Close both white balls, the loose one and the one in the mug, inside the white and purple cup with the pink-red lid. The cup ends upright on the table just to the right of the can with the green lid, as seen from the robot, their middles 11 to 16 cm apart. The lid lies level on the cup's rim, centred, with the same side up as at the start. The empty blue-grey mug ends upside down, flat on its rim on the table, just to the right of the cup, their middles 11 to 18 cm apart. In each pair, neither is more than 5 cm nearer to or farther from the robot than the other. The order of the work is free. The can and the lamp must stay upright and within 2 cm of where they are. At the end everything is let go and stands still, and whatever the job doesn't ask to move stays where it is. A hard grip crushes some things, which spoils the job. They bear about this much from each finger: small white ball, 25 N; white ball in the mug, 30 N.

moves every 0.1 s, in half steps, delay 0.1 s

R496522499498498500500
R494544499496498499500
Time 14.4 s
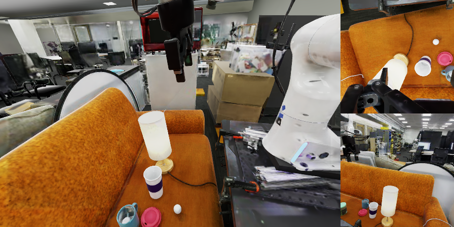C527 R510522346518595524469529410088e612423327

R490572498494496499500
R488592496492496499500
R487598496492496499500
R485600495492496499500
R485600495492496499500
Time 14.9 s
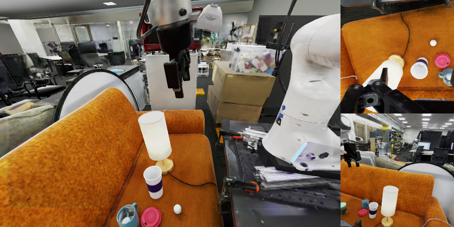C527 R508536346518596522471526408088e605422329

R485602495492496501500
R488578498494498501500
R488578500496498499472
R486580502496498499472
R483590503498498502474
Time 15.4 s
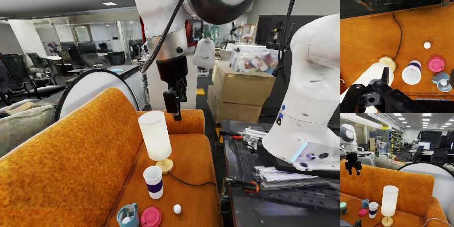C527 R506552344517597517474522406076e594421332

R487574508498500500484
R489580508498500500493
R487584508
R483594505500500502500
R487578504
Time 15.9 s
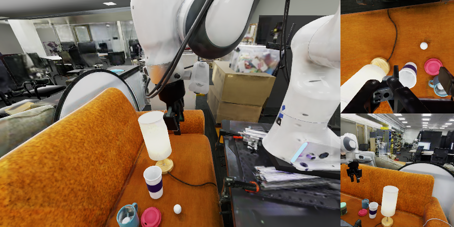C527 R505566343517597516476520405060e581422335

R487582504498500500500
R485586504
R481594505498500502500
R481576505
R479580505496500499500
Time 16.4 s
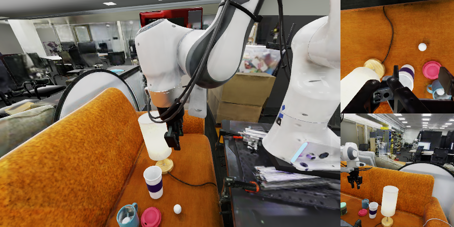C527 R505582342517597514477518404060e567427339

R477586506
R475596506496500501500
R479580505
R479586503
R478588500498500500500
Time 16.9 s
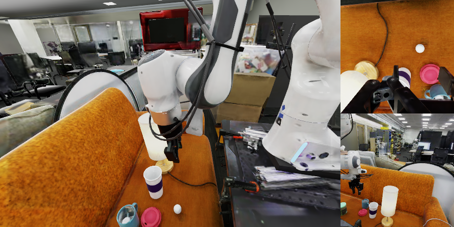C527 R504595343518598511478515404060e553434344

R476596500
R480580501
R480586501498500502500
R480590501
R479600503498500502500
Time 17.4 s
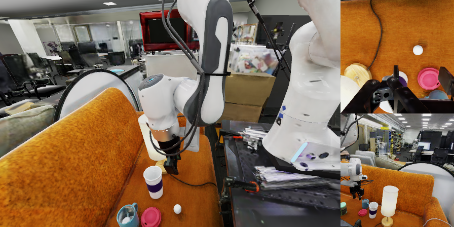C527 R502610342518598509480513403060e541444346

R481582503
R481586503498500502500
R479590503
R479600503498498502500
R481582503
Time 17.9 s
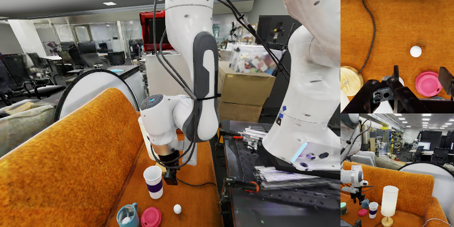C527 R501624341518598507480511403060e531456346

R483588503
R483592503497498504500
R483600503
R485582504
R485588504498496502500
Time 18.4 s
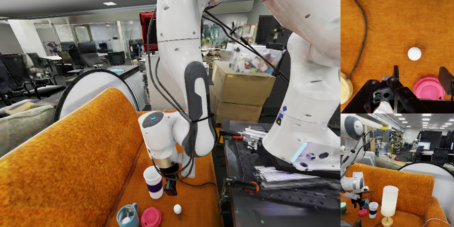C527 R501639341518598505481508402060e523469346

R485592504
R485594506497496504500
R487582506497496504500
R489576506497496504500
R489566506497494504500
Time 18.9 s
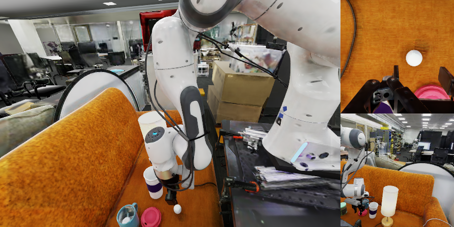C527 R502653340519598503482506402060e519482347

R487556508497494504500
R489548508498494502500
R489540508498494502500
R489532508498494502500
R490528509497494504500
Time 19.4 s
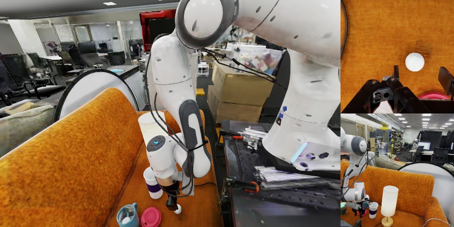C527 R502661340519598502483506402060e517491347

R490526509497496504500
R492524509497496504500
R492524509496496501500
R492520509498496502500
R492516509
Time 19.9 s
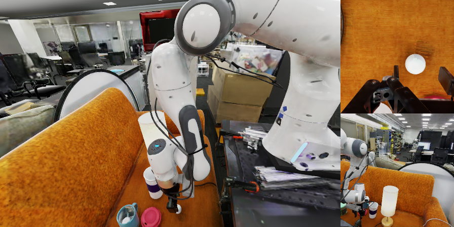C527 R502665340519598502484505401060e517494347

R491510507
R491506507
R491504507
R493502507
R493502505
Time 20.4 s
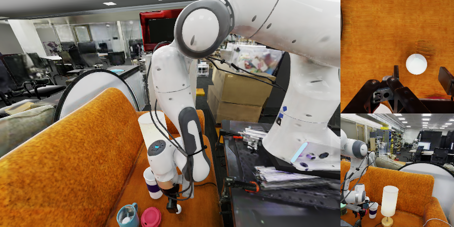C527 R501666340518598502484505401060e516496348

R497502506
hold
hold
R501500496
R499500494
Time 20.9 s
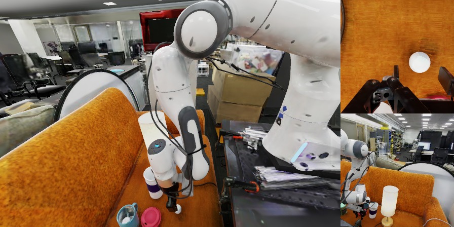C527 R501666341518598501485504401060e517496349

R499500496
R499500496
hold
hold
hold
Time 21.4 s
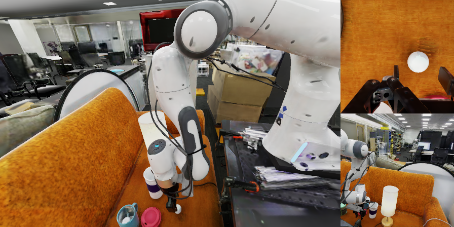C527 R501666341518598501485504401060e517497349

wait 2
R502512498
R505526497
R507546493
R508562491
R506562491
R503558494
R498542498
